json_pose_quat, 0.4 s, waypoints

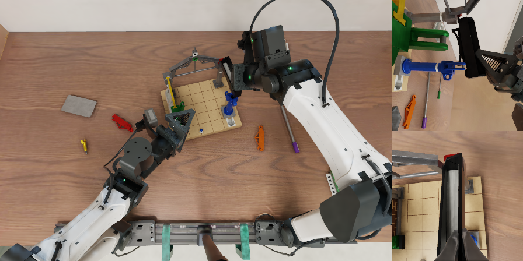R 432 -90 204, 53 27 -80, 18 -96 -20, 3. L 297 52 185, 74 -64 -18, 11 -15 98, 92. Camera 62 32 784, 33 -1 -94, 0 -100 0
{"right": {"position": [0.432, -0.090, 0.204], "rotation": [0.126, -0.948, -0.059, -0.286], "gripper": 0.003}, "left": {"position": [0.297, 0.052, 0.185], "rotation": [0.576, 0.706, 0.304, 0.279], "gripper": 0.092}}

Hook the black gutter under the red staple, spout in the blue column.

{"right": {"position": [0.436, -0.086, 0.204], "rotation": [0.125, -0.948, -0.061, -0.285], "gripper": 0.000}, "left": {"rotation": [0.575, 0.706, 0.304, 0.280]}}
